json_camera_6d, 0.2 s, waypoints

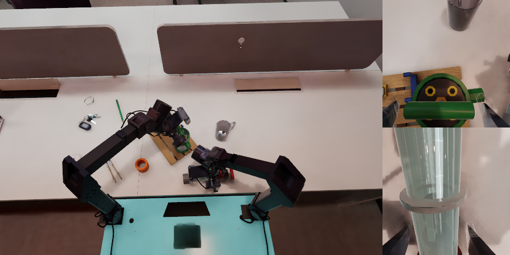R 88 221 960, 1 48 88, -11 -87 48, 58. L -50 18 907, 51 16 85, 48 76 -43, 87. Camera 968, -1 -48 -88
{"right": {"position": [0.088, 0.221, 0.960], "rotation": [-0.994, 0.099, -0.049, -0.110, -0.871, 0.479], "gripper": 0.058}, "left": {"position": [-0.050, 0.018, 0.907], "rotation": [0.714, -0.627, -0.311, 0.482, 0.763, -0.431], "gripper": 0.087}}

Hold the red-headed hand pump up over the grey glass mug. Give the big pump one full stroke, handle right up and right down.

{"right": {"position": [0.089, 0.221, 0.960], "rotation": [-0.994, 0.097, -0.049, -0.109, -0.871, 0.478], "gripper": 0.058}, "left": {"position": [-0.046, 0.017, 0.912], "rotation": [0.711, -0.628, -0.317, 0.484, 0.763, -0.428], "gripper": 0.088}}
